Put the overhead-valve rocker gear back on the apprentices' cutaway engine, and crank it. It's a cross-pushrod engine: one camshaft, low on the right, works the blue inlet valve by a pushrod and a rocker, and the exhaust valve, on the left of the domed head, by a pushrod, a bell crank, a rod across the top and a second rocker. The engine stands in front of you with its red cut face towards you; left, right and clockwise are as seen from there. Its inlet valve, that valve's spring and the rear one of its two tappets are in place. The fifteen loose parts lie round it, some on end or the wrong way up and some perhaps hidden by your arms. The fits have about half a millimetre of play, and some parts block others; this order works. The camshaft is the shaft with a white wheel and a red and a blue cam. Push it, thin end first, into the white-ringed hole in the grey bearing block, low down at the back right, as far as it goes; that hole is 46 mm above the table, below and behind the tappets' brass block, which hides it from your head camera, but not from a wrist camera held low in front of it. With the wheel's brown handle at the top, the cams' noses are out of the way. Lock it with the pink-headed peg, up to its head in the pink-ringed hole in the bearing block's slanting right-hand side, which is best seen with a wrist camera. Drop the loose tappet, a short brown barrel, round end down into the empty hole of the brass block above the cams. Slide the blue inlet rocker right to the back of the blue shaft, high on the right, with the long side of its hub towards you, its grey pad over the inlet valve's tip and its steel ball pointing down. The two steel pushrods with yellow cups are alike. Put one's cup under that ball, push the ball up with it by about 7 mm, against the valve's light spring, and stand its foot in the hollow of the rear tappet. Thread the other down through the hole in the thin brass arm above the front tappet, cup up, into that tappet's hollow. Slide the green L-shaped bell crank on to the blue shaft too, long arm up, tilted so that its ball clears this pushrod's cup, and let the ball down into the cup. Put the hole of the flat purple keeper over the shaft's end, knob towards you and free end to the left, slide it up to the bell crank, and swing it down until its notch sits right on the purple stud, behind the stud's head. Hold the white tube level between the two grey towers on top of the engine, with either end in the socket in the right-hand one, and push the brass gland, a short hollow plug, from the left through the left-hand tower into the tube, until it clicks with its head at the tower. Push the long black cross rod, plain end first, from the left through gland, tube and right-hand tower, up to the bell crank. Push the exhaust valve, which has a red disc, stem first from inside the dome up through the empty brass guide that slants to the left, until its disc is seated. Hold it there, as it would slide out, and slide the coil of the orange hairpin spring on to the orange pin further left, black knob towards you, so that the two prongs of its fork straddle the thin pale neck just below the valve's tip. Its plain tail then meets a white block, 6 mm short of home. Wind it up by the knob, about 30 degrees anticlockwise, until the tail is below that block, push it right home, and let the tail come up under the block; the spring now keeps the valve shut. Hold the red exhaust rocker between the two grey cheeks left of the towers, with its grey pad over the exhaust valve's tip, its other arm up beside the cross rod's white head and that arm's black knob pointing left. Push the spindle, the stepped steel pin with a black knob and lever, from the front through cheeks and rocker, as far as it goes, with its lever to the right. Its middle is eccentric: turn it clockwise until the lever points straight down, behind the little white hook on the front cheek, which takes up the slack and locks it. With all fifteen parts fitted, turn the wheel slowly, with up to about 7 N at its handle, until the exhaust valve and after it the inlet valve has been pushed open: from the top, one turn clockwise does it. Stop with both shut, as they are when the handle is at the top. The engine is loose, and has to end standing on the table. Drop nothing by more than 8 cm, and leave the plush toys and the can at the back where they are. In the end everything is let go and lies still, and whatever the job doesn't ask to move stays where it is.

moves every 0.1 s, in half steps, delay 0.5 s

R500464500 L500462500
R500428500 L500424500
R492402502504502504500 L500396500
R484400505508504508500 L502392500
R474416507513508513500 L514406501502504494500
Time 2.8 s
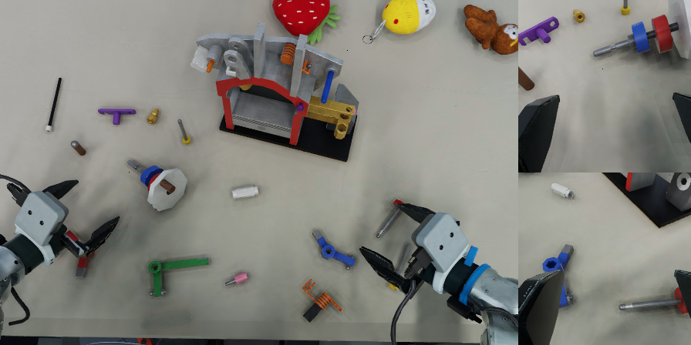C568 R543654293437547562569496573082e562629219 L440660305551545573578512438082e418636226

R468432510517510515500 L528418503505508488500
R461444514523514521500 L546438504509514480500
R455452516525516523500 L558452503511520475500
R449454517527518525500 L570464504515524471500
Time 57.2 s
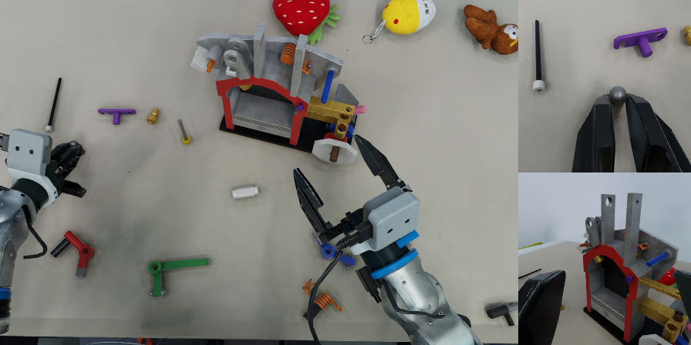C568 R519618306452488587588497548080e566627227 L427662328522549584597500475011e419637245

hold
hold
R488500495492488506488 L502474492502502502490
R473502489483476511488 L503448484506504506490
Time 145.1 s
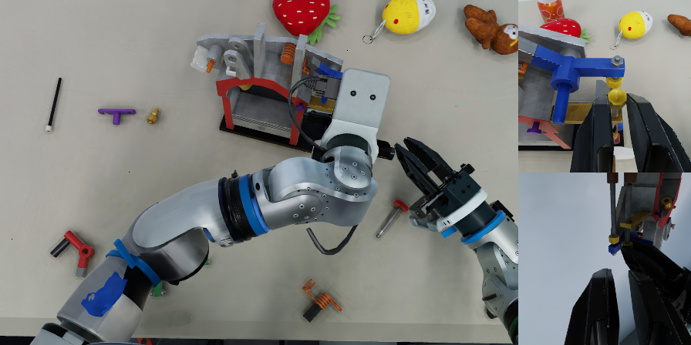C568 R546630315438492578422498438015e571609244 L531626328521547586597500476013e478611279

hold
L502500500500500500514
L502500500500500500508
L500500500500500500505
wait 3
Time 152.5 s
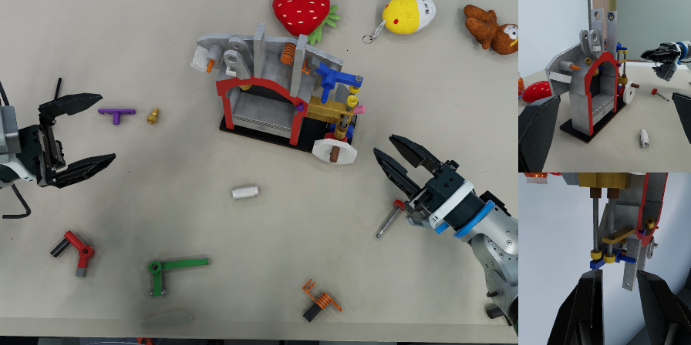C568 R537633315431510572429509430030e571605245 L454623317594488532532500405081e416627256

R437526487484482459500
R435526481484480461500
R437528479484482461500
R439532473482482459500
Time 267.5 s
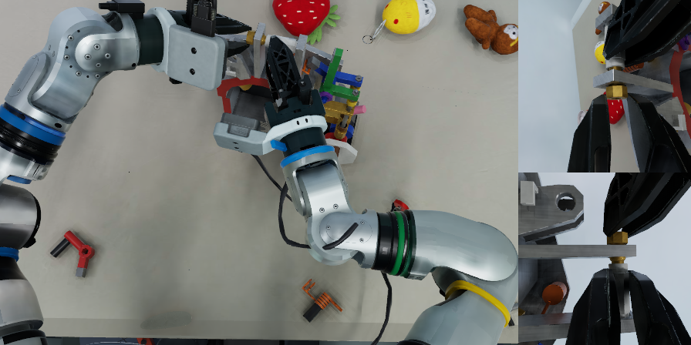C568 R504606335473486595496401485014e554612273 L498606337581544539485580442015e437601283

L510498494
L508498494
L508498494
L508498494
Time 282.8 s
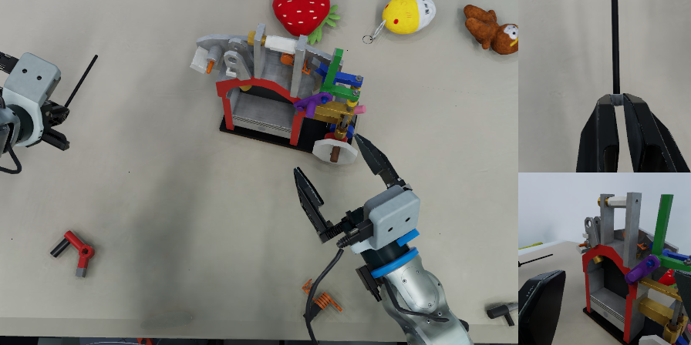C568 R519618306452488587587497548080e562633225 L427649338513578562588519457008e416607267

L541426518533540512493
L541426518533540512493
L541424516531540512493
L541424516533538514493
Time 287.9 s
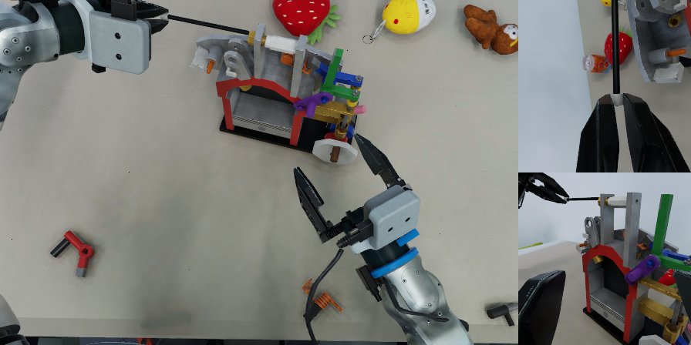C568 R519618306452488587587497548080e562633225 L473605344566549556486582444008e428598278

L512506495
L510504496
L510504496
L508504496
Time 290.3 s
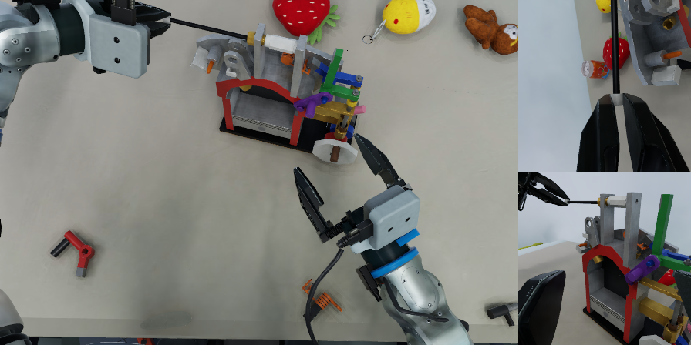C568 R519618306452488587587497548080e562633225 L473607344570549553483582446008e429599279

L488496505
L490498504
L496498500
hold
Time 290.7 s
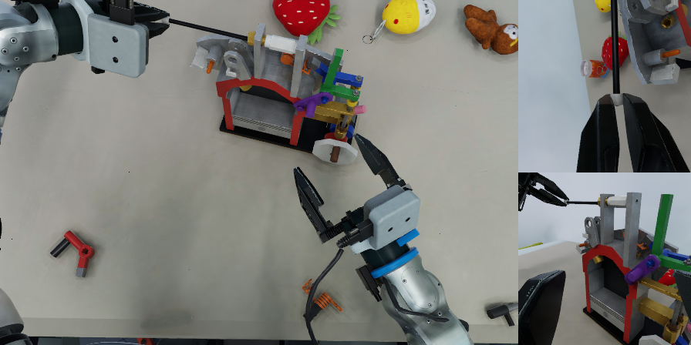C568 R519618306452488587587497548080e562633225 L473607344569549553483582445008e429599279

hold
hold
hold
L504500500500502498493
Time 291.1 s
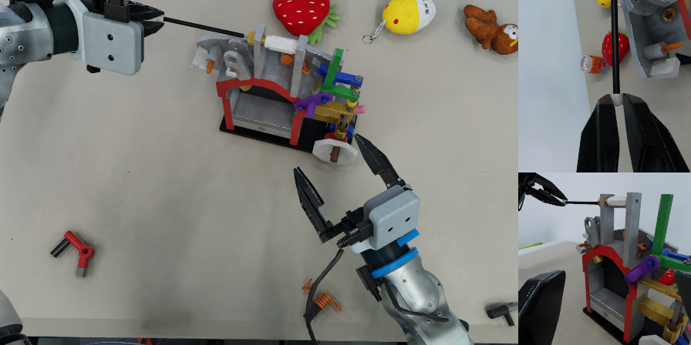C568 R519618306452488587587497548080e562633225 L471607344568549554485582444008e429599279

L508500500
L508500500
L508500498
L508500498
L510500498
L510500498
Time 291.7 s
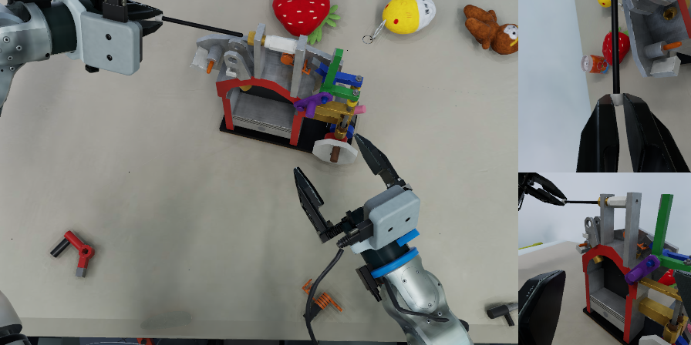C568 R519618306452488587587497548080e562633225 L471606344568549554485582445008e429598278

L512498497
L508498498
L504496496
L504498494
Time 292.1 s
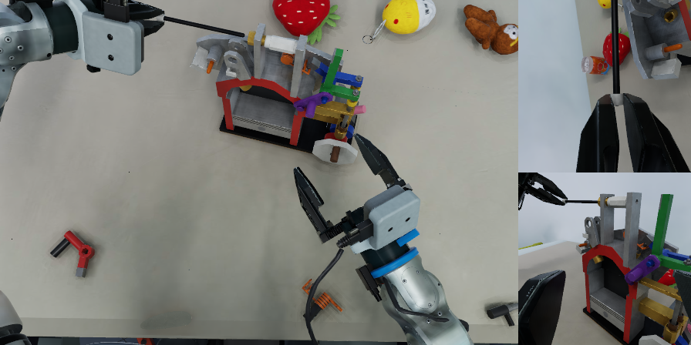C568 R519618306452488587587497548080e562633225 L472606344568549554485582445008e429599278

L502500494
L502504496
L504508498
L504508500
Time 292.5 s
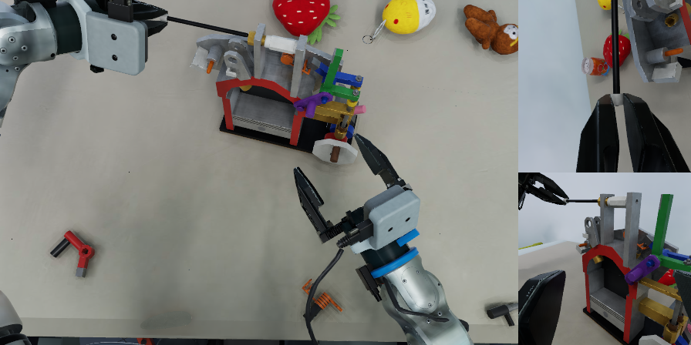C568 R519618306452488587587497548080e562633225 L473606344569549554485582445008e429598278

L504508502
L504508504
L504506506
L504504506
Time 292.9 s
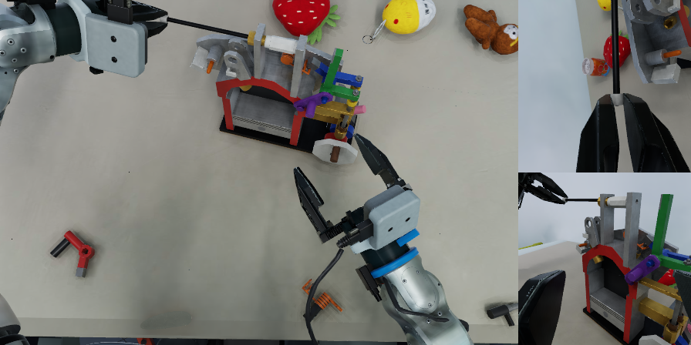C568 R519618306452488587587497548080e562633225 L473606343569549554485582445008e428598278

L502502504
L502500500
L504498498
L504498496
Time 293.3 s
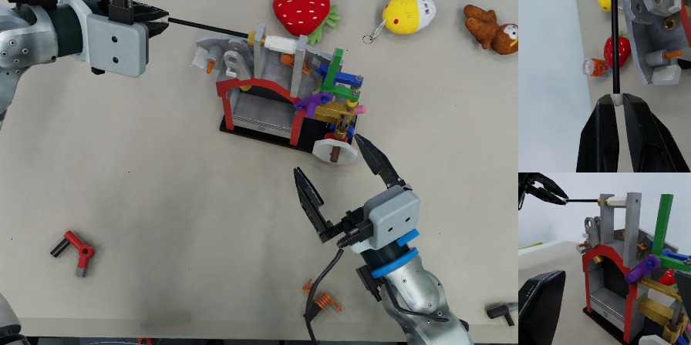C568 R519618306452488587587497548080e562633225 L473606343569548554485582445008e428599278

L504498496
L504500494
L504502494
L508502496
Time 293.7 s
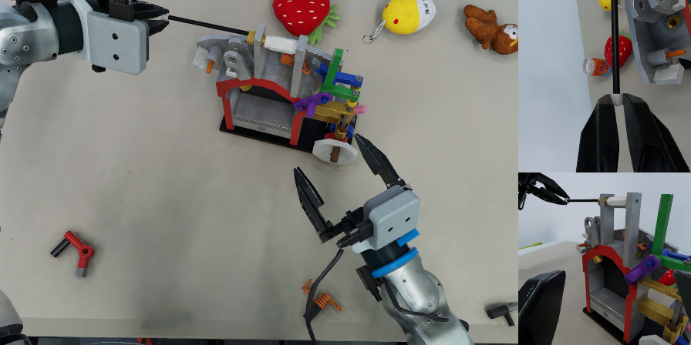C568 R519618306452488587587497548080e562633225 L473606344569548554486582445008e429599279

L510504498
L512504497
L516504497
L514502497
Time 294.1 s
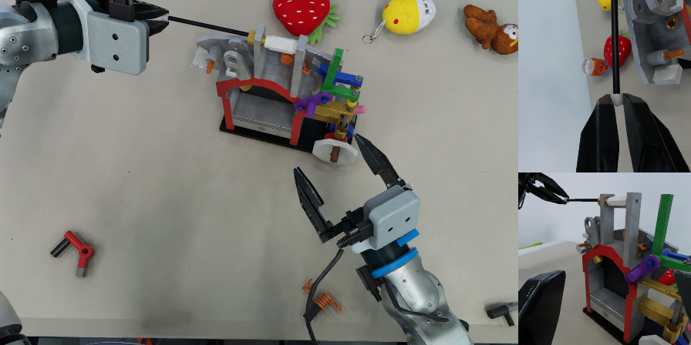C568 R519618306452488587587497548080e562633225 L473606343568549554485582445008e428598278

L508502500
L506502500
L506502500
L506502500
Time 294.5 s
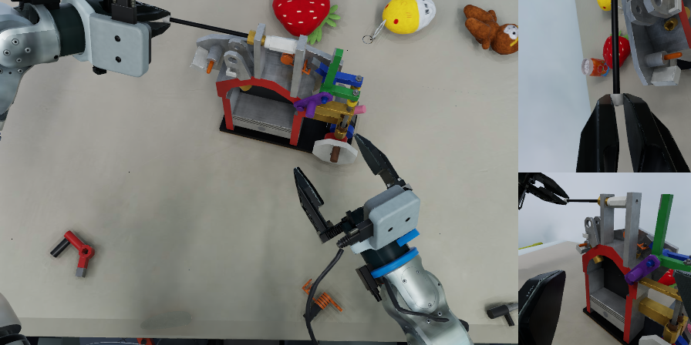C568 R519618306452488587587497548080e562633225 L474606343568549554485582445008e428599278

L506502500
L504502500
hold
hold
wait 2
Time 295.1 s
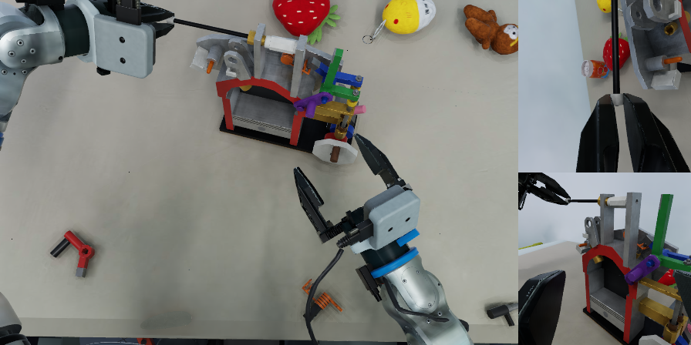C568 R519618306452488587587497548080e562633225 L475606343569549554485582445008e428599278

L512500497
L524500493
L530500493
L530500493
L530500493
L530500493
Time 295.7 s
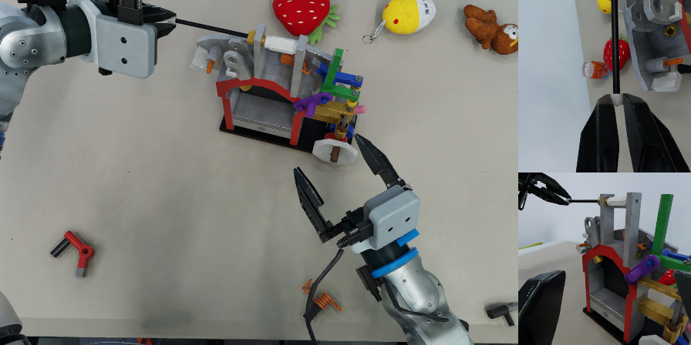C568 R519618306452488587587497548080e562633225 L476606343569549554485582445008e428599278

L528498493500500500493
L524498495
L520498495
L512498497
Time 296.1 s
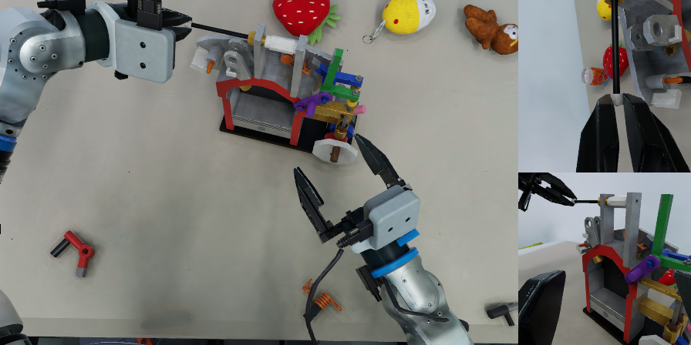C568 R519618306452488587587497548080e562633225 L481606341570548553485582445008e429599279

L510496498
L512496497
L514498497
L514498497
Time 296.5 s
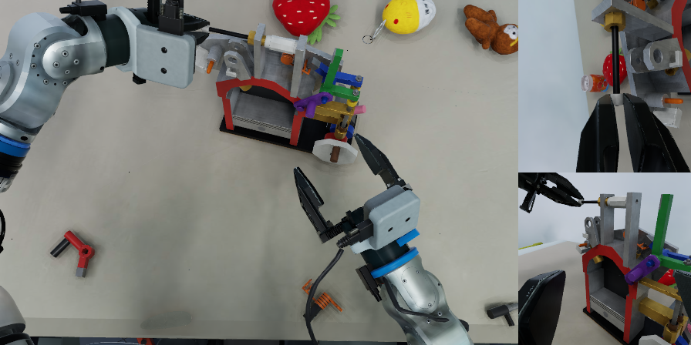C568 R519618306452488587587497548080e562633225 L486607340570548553486582444008e430599279

L508496498
L504496500
hold
hold
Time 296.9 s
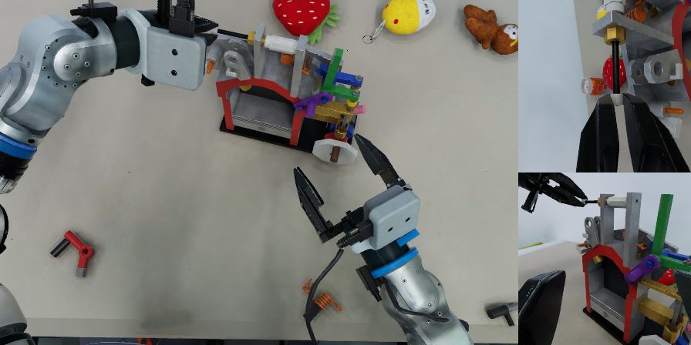C568 R519618306452488587587497548080e562633225 L488607340570548553486582444008e431599280

hold
hold
hold
L508498498
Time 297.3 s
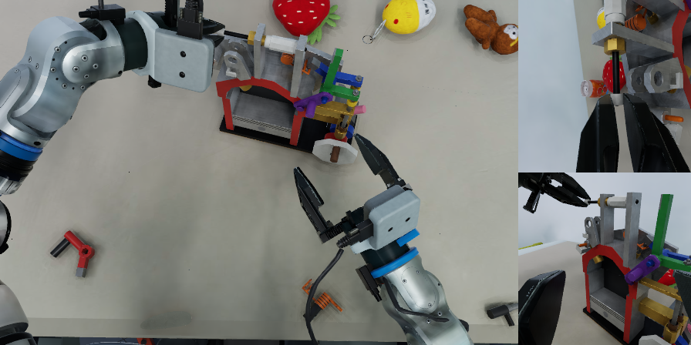C568 R519618306452488587587497548080e562633225 L490607339570548553486582444008e431599280

L518498495
L524498495
L522498495
L518500495
L516500495
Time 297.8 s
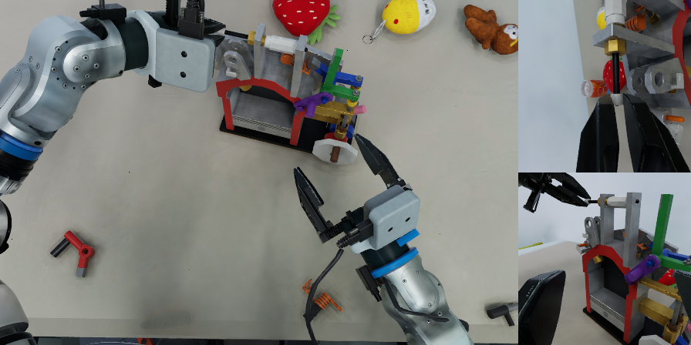C568 R519618306452488587587497548080e562633225 L490606339570549553485582444008e432599280

L518498497
L518498497
L514498497
L506500500
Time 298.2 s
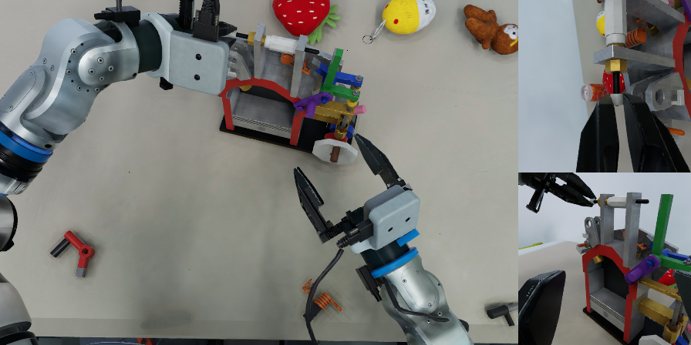C568 R519618306452488587587497548080e562633225 L494606338570549553485582444008e433599281

hold
hold
hold
L502498500502502500514
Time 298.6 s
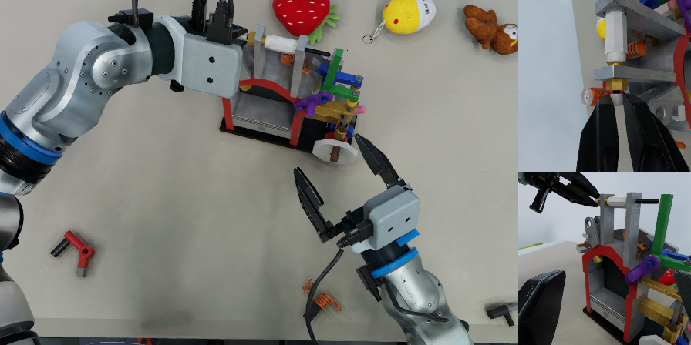C568 R519618306452488587587497548080e562633225 L497606337570549553485582444008e434599282

L502498500502502500505
hold
hold
hold
hold
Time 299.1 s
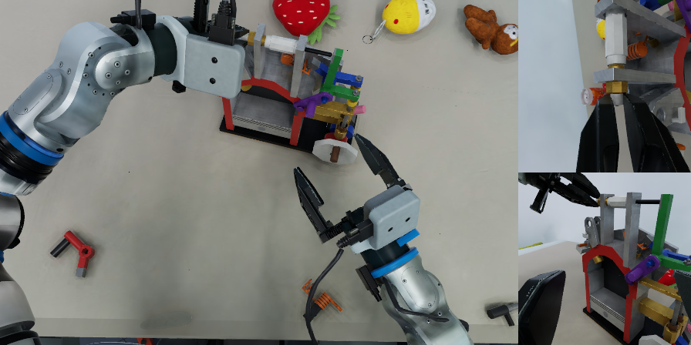C568 R519618306452488587587497548080e562633225 L497606338569549553485582444010e434599282

hold
L494496490
L485490487
L483488485
